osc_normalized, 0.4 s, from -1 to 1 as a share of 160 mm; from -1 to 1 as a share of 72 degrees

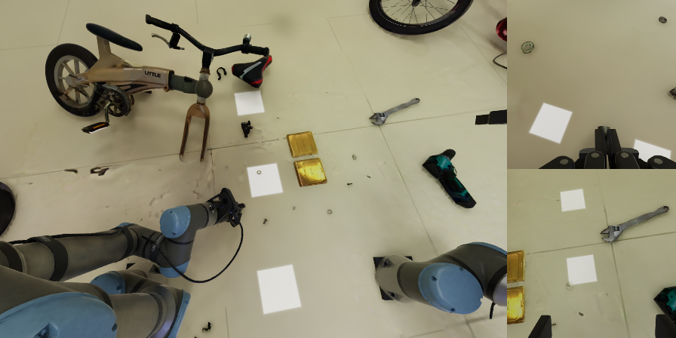R 375 -502 427, 49 2 -87, 1 -100 -2, 87. L 259 110 38, 27 -55 -79, -89 -45 1, 6. Camera 108 74 817, 37 -2 -93, -2 -100 1

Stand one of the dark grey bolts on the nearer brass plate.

[0.000, 0.000, 0.000, 0.000, 0.000, 0.000, -0.99, 0.191, -0.457, 0.047, 0.227, 0.198, 0.305, 1.00]
